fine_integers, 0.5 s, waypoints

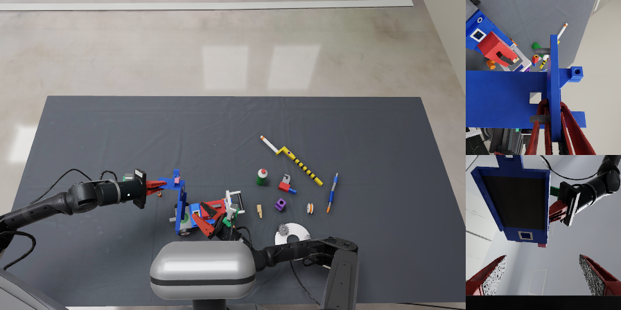R 344 49 267, 61 72 33, -62 18 76, 94. L 417 157 301, 36 -75 -56, 75 -13 65, 6. Camera 65 -30 1208, 45 -3 -89, -3 -100 2
34401,4887,26738,464,14010,15487,9402,41663,15748,30069,18451,11476,-1267,603

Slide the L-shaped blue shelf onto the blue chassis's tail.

34388,5586,26266,800,13820,15587,9448,40950,15118,30772,17648,11780,-1871,0
